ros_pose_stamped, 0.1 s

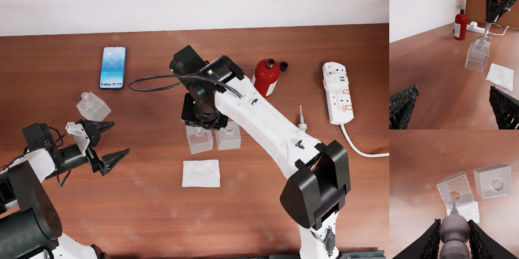R 343 4 164, 11 8 -99, -17 -98 -10, 28. L 327 223 113, 46 -86 -23, -87 -48 5, 84. Camera 12 24 899, 39 0 -92, -3 -100 -1
right_pose: {position: {x: 0.3428, y: 0.0037, z: 0.1645}, orientation: {x: -0.994, y: 0.089, z: -0.050, w: 0.047}}
right_gripper: {position: 0.0284}
left_pose: {position: {x: 0.3271, y: 0.2227, z: 0.1134}, orientation: {x: 0.683, y: -0.385, z: 0.525, w: 0.332}}
left_gripper: {position: 0.0835}

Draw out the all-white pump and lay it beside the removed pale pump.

right_pose: {position: {x: 0.3301, y: -0.0079, z: 0.1961}, orientation: {x: -0.988, y: 0.089, z: -0.097, w: 0.086}}
right_gripper: {position: 0.0236}
left_pose: {position: {x: 0.3453, y: 0.2636, z: 0.1097}, orientation: {x: 0.689, y: -0.360, z: 0.552, w: 0.300}}
left_gripper: {position: 0.0832}
